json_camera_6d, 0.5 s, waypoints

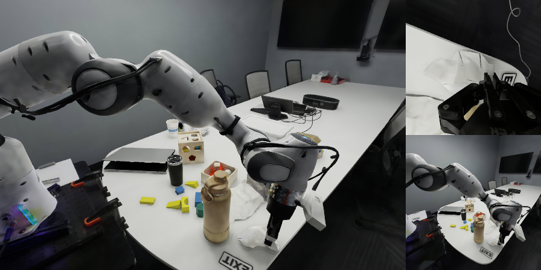R 205 326 612, -13 92 36, -44 27 -86, 9. Camera 640, -2 -90 -44
{"arm": {"position": [0.205, 0.326, 0.612], "rotation": [0.886, 0.273, -0.375, -0.444, 0.267, -0.855], "gripper": 0.009}}

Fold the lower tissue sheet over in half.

{"arm": {"position": [0.218, 0.294, 0.611], "rotation": [0.959, 0.060, -0.276, -0.278, 0.028, -0.960], "gripper": 0.000}}
